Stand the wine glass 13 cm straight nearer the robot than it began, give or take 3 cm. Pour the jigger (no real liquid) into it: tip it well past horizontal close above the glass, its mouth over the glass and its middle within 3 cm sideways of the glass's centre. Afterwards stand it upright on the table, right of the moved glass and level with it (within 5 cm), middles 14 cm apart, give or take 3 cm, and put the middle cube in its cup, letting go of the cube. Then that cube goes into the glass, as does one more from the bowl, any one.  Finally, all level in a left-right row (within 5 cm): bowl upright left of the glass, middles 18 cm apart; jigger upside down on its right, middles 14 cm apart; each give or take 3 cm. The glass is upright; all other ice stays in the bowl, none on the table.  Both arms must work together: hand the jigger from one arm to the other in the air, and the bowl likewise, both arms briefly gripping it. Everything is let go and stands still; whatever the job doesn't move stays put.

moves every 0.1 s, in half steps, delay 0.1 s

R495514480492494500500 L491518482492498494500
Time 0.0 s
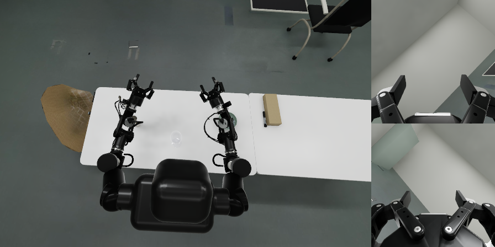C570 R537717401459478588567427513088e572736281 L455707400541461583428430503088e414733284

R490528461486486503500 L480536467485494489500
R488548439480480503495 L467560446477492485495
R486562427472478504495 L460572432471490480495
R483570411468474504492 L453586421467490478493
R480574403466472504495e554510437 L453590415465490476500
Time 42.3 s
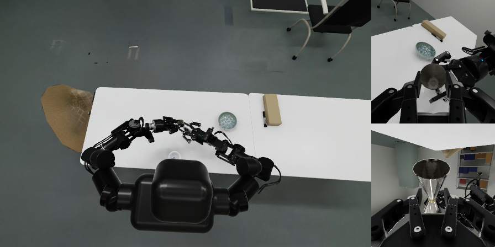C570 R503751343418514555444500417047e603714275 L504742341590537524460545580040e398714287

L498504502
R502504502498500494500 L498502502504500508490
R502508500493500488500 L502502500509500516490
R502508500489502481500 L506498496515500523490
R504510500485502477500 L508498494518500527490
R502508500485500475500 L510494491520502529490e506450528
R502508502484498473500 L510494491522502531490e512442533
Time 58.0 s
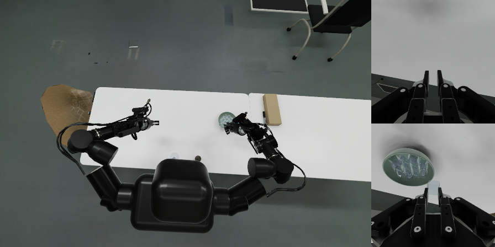C570 R576775352464580547420499441022e611690269 L458762350521590538598479495016e406666295

R402442438504464504500
R400448438502466504500
R396456436502468504500
R396462436504470502500
R394468434504472502500
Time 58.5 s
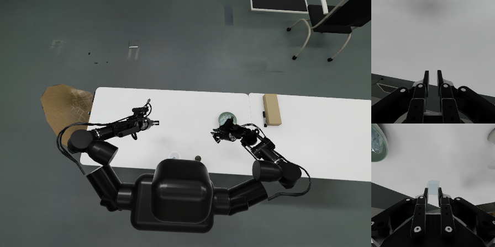C570 R550762335449578536441498419022e613684265 L458762350521590538598479495016e406666295

R392468434502470504500
R388468430502470504500
R388468432504470502500
R388468430502468502500
R390468430502468504500
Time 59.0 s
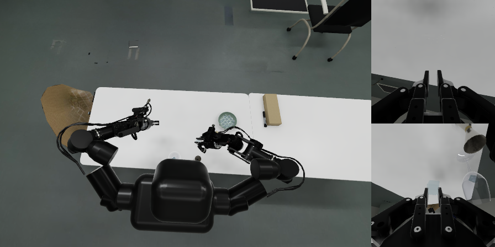C570 R523755318440576524463499407022e610684270 L458762350521590538598479495016e406666295

R390470432504470504500
R392472432502470502500
R408480439502474502500
R423490448502478502500e451520553
R448508463500486500500e462522538
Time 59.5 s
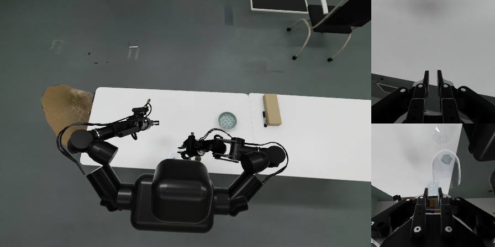C570 R496748302434574510486501401022e600687285 L458762350521590538598479495016e406666295

R464520474500492500500
R479526483
R483526485
R487524487
R489520489
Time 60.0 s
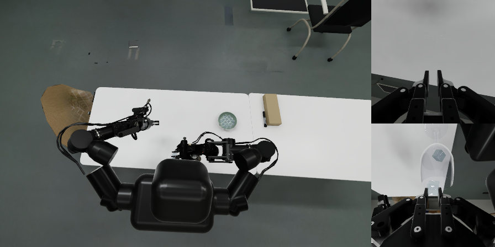C570 R490753299434574509489502401022e594691290 L458762350521590538598479495016e406666295

R494510494
R498504496
hold
hold
hold
R498502498500500500514
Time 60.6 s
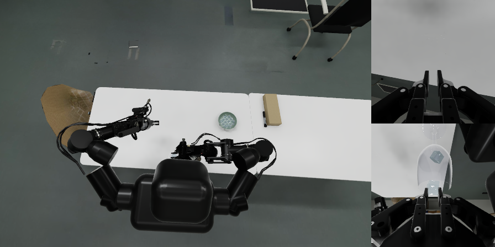C570 R490755298434574508489501401022e593692291 L458762350521590538598479495016e406666295

R498500498500500500511
R500500498498500500507
hold
hold
hold
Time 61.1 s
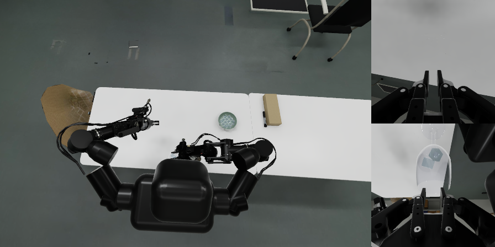C570 R489755298434574508489501401032e593692291 L458762350521590538598479495016e406666295

R506490506
R515480509500504500500
R534478526500514500500
R548482533498520502500
R569494550496532502500
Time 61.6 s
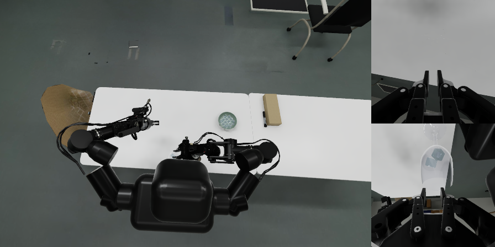C570 R494752300434574511484499401032e597690287 L458762350521590538598479495016e406666295

R584506559494542502500
R598516568492550500496
R602522572490552503500
R607526576492554502495
R608528574490556501500
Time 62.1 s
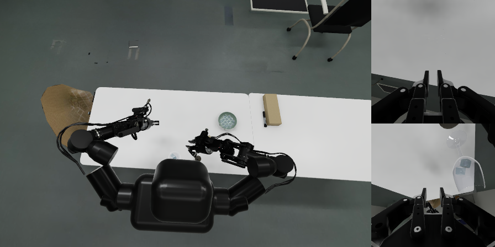C570 R516754316440573531447492415029e609688273 L458762350521590538598479495016e406666295

R606528572490554501500
R606526572492554502500
R608526570490556503495
R606528564490556503495
R604528558490558503495
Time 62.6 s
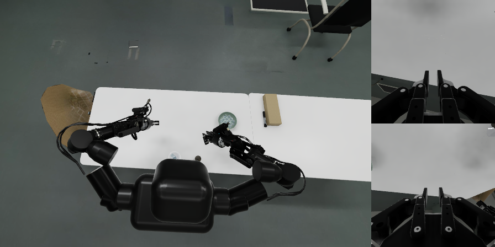C570 R545761336460576552411484457024e614688264 L458762350521590538598479495016e406666295

R603530550490560503500
R605532544490562503500
R602534536488562503500
R598536532488562503500
R598534532488564503500
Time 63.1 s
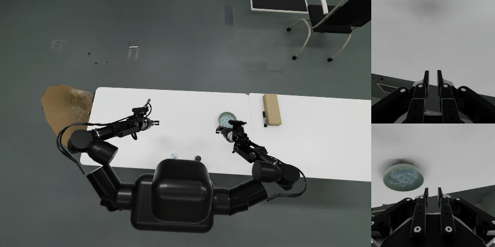C570 R573769346491581558403479514022e613690265 L458762350521590538598479495016e406666295

R596536530488562503495
R592534533490562503495
R580540529492552502500
R568536532494540500500
R547542523496528502500
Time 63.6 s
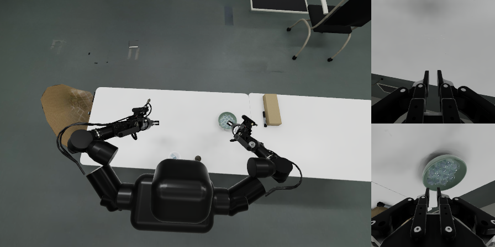C570 R595780352516586548424480562017e610693272 L458762350521590538598479495016e406666295

R533544518498518500500
R519544509498508500500e481506525
R508540504e483498523
R502514506
R498500506
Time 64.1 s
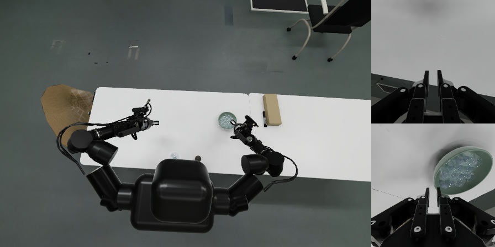C570 R601789354520587545429481568017e606695278 L458762350521590538598479495016e406666295

R498498502
R498498502
R496498502
R496498502
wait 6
R500508500
R498514502
R498524502
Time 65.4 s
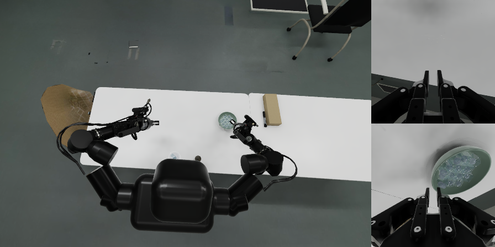C570 R600790355519587546429480567017e605695279 L458762350521590538598479495016e406666295

R498530502
R498532502e483504519
R496532502e481502521
R496520508502496498500
R496514508
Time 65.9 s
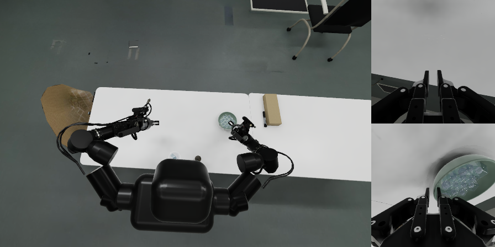C570 R599796356519587546429480567017e602697282 L458762350521590538598479495016e406666295

R502512500500500500491
R502506498498500500491
R502502500500500500494
hold
hold
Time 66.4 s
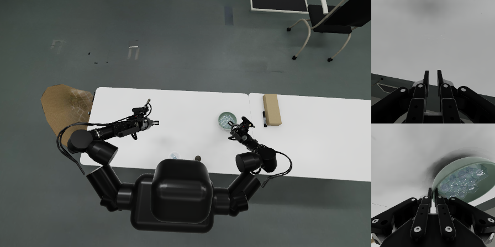C570 R599798356519587546428480567007e601698283 L458762350521590538598479495016e406666295

hold
hold
R500502498500500500493
R500500498500500500493
R500500500500500500495
R500500500498500500495
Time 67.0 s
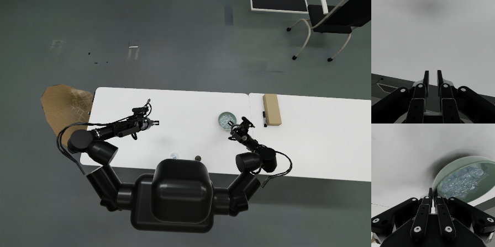C570 R599798356519586547428480567005e601699283 L458762350521590538598479495016e406666295

R502500500498500500495
hold
hold
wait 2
R498492498 L510504501
R496484498 L518508501
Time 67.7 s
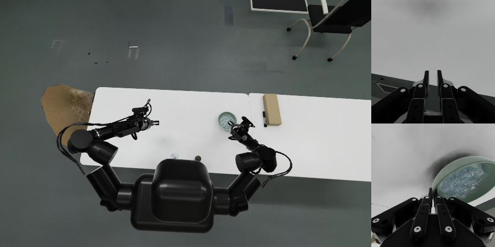C570 R599798356519587546428481567005e601698283 L458762351521590538598479495016e406666295

R490476501 L522510499
R490470503 L520512499e531490512
R476466503504496500495 L524512499e539486514
R466466502504494500495e496464508 L526510502
R450470499502490502495e489464515 L530512502
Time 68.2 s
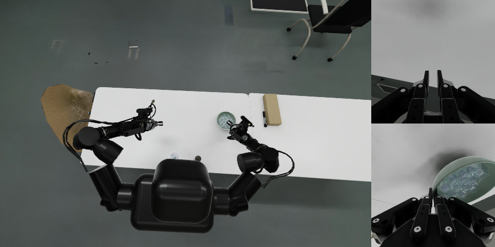C570 R595793355519587545427481566005e602695283 L464764350521590537598479495016e412665299

R438470504502486500495 L534516500
R420478501502484502495 L536518498
R414486495502482500495 L538518498e547500515
R407490491502480500495 L536518500e549498515
R403492492502480502495e462478532 L534516502
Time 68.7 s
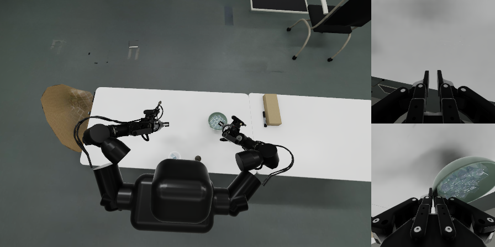C570 R578789353513587548420481556005e598690286 L473768350521590537598479496016e421667302

R403492492502480502495e456476537 L532516502
R402486498502478500495 L532518498
R400488496502478500495 L528516498
R401492492502478500495 L526516498e538502506
R401492492502478502495e442482531 L522514499e536498504
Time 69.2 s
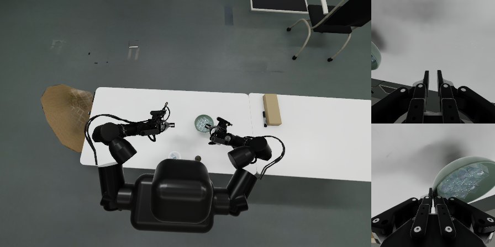C570 R555788350505587549411481542005e589687294 L481772350521590537598479495016e429669305

R401492492500480502495e436478532 L516510501
R404488496502478500495 L514508501
R405488493502480500495 L512510499
R422492495502484500495 L510508499
R430492496502486502495e443482515 L508508500
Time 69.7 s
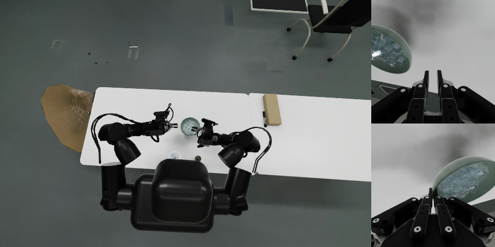C570 R531786347495587549405481525005e575684300 L485774351521590538598479495016e435669306

R446494497502488502495e445476511 L506508498
R450490503504488500495 L506508498e516498499
R470492504504494500495 L504504498e514496499
R488496501
R498496502
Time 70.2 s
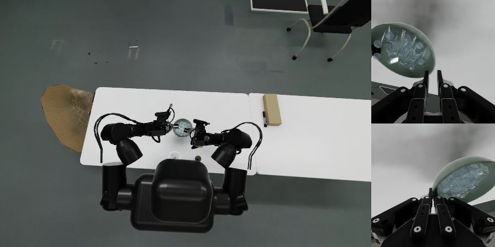C570 R522786347492587549404481519005e566682302 L486775350521590537598479495016e437670306

hold
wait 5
L502508500
L504514500
L504524500
L504530500
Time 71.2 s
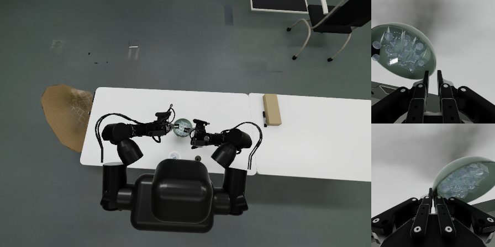C570 R522786347492587549404480519005e566682302 L487777351521590538598479495016e438672306

L504532498
L504532498
L504528498498502500500
L502524498
L500514498500500500492
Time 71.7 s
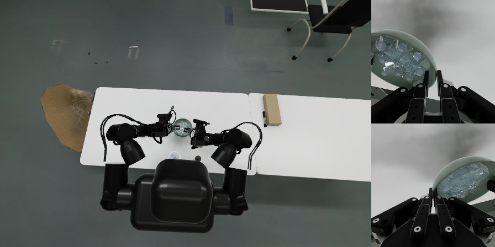C570 R522786347492587549404480519005e566682302 L488784351521590537598479494016e440676308

L500506498500500500492
L500502498498500500495
L502502496e492508502
L504502496e492508502
L504502496
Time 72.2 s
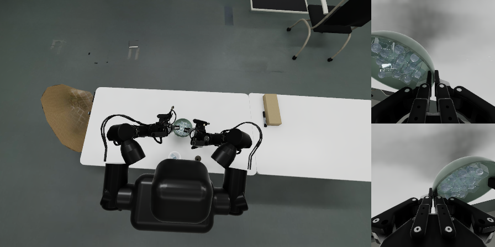C570 R522786347492587549404481519005e566682302 L488784351521590537598480495007e439677308

L504502496
L504502498500500498493
L504502498500500498493
L504500496500502498495
L504500498500502498495
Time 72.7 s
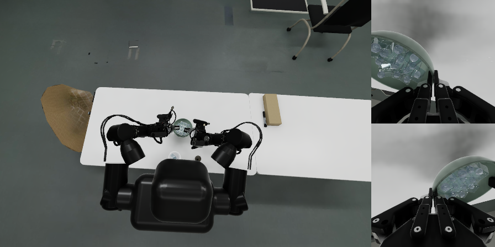C570 R522786347492587549404481519005e566682302 L488784351521590538598480494005e439678308

L504500498498500500495
L504500498
L504500498
L504500498
L504500498
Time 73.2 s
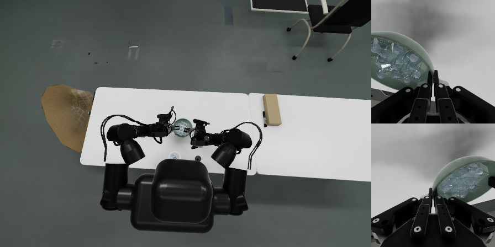C570 R522786347492587549404481519005e566682302 L487785351520591537598480495005e439678308

L504500498
L504500498
L504500498
L504500498
R500500500500500500514 L504500498
R500500500500500500511 L504498498
R500500500500500500508 L504498498
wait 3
R506484498
R510466497
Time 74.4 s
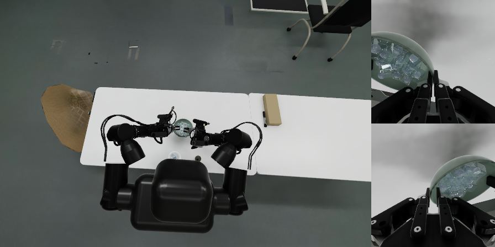C570 R522785347492586549404480518015e567681302 L488785350521591537598480495005e439678308

R528446498 L496500504
R548436497e527424474 L496500502
R584438497e546418461 L478500499
R606436502 L460500498
R602450500 L438500496
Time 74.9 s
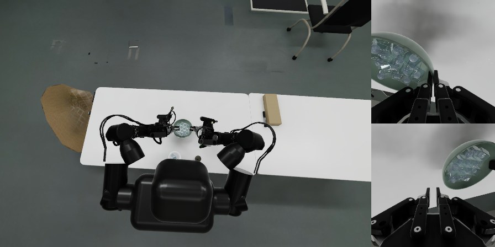C570 R534772345491587549403480517015e574668296 L486784350522591536598479494005e437677308

R584460499 L425500492
R546478497 L411500489e429490488
R516492499 L405500488e423490484
Re488490501 L407504477500500500496
Re486490501 L410506471
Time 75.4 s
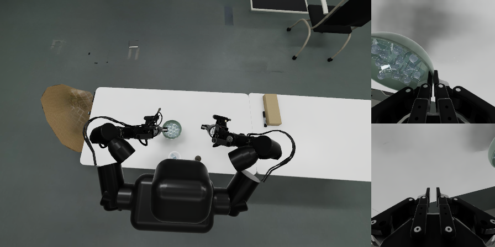C570 R547766345492586550404480519015e585661288 L465784346522590537598479493005e421674304

L419508457498504500496
L427506450500508500496
L434508438500510500496
L440508427498512500496
L443510421498514502496
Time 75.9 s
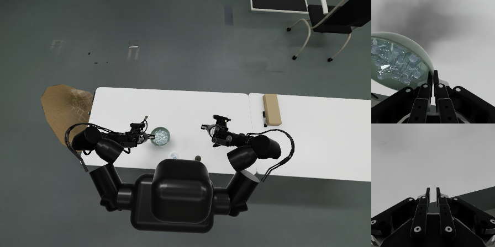C570 R547766345492586550404480519015e583660288 L449786334525590535597479485005e408671299

L443508423500512502496
L447510423498512500496
L448512425498512500496e452504463
Re490492501 L454520433498510500496e460512470
Re490492501 L462526438498506500496
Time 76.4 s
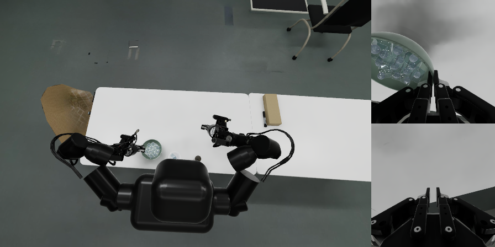C570 R547766345492587549404480519015e583660288 L437788316530590532594479472005e398670291

L475532451
L484534461
L490532475
L493528484
L496520494
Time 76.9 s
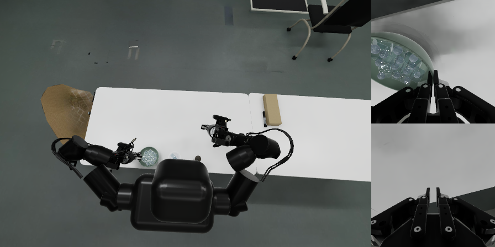C570 R547766345492586550404480519015e582659289 L433795307531590531593479470005e395676290

L496514496
L496508498
L496506496
L496504496
L496504496
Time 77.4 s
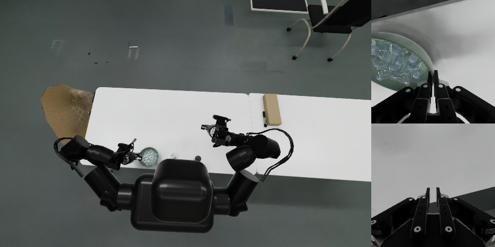C570 R547766345492586550404480519015e582659289 L433796307531590531593479470005e395678291

L496504496
L496504496
L496504496
L496504496
L496504496498502502514
L496504496498502502512
L496504496500500502508
L496502498
L496502496
L496504496
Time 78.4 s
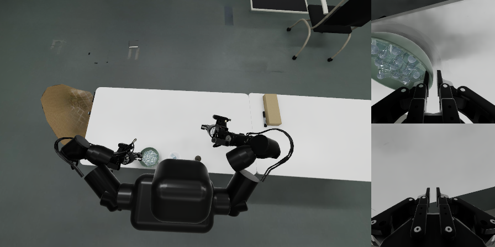C570 R547766345492586550404480519015e582659289 L433797307530590531593479470015e395678291

L492490498
L490476499
L482454503
L474442504
L458432508500500500523
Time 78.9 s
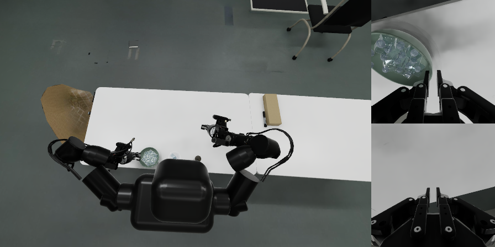C570 R547766345492586550404480519015e582659289 L431790306530590530593479469015e393672287

L447426511500500500523
L445436513504498502526
L453448513504498500514e480464425
L472472508502498500508e487482455
L487488511
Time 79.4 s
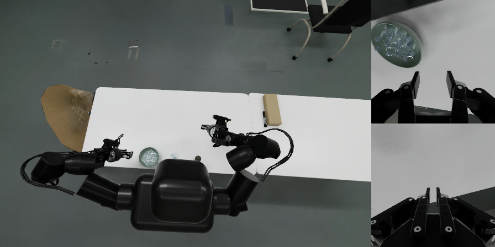C570 R547766345492586550404480519015e582659289 L420776307531590529593478469048e388658270

L496500500
L498502498
L496502498
L496502496
L496502496
L498502498
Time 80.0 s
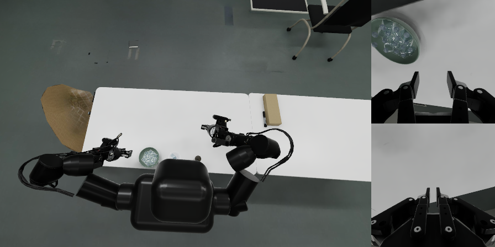C570 R547766345492586550404480519015e582659289 L419774308531590531593479469049e387658268

L498502498
L496502498
L496504496
L496504496
L496504496
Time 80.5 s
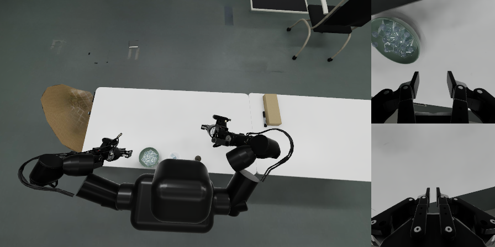C570 R547766345492586550404480519015e582659289 L419774308531590531593479469049e387658268

L496502498
L496502498
L496502498
L496502498
L496502498
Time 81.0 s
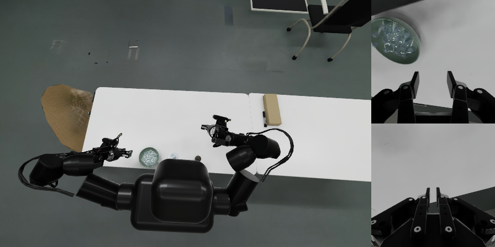C570 R547766345492586550404480519015e582659289 L419775308531590531593479469049e387658268

L496502498
hold
hold
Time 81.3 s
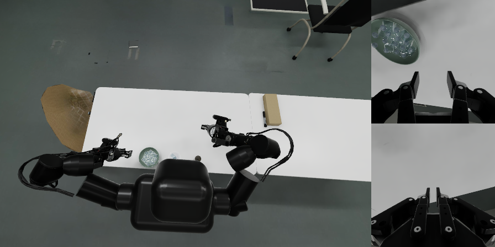C570 R547766345492586550404480519015e582659289 L419775308531590531593479469049e387658268

hold
hold
hold
hold
hold
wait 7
done
